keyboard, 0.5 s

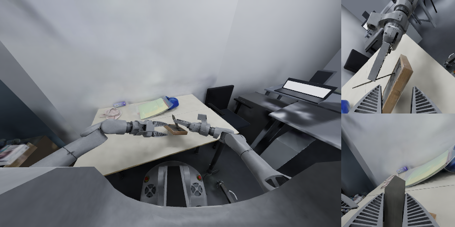R 45 482 572, -86 8 51, 47 51 72, 37. L -35 482 479, 75 50 43, -3 68 -73, 58. Base. Camera 617, 0 59 81, 100 1 0

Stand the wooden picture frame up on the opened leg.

R> d4 r7 w17 k7 j2 x37 L> a5 r12 w18 i4 e6 j3 z17
